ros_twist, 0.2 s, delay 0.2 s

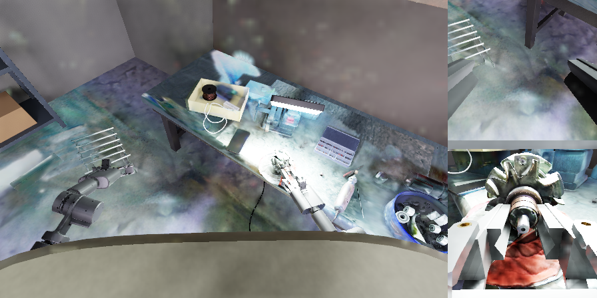R 593 -302 48, 94 26 -21, 26 -96 0, 25. L 604 412 102, 75 0 -66, 2 -100 2, 78. Base. Camera 119 2 865, 59 -3 -80, -3 -100 1

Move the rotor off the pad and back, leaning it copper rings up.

right_twist: {linear: {x: 0.011, y: 0.016, z: 0.023}, angular: {x: -0.14, y: 0.36, z: 0.05}}
right_gripper: {position: 0.000}
left_twist: {linear: {x: 0.000, y: 0.000, z: 0.000}, angular: {x: 0.00, y: 0.00, z: 0.00}}
left_gripper: {position: 0.078}
cmd_vel: {linear: {x: 0.000, y: 0.000}, angular: {z: 0.00}}
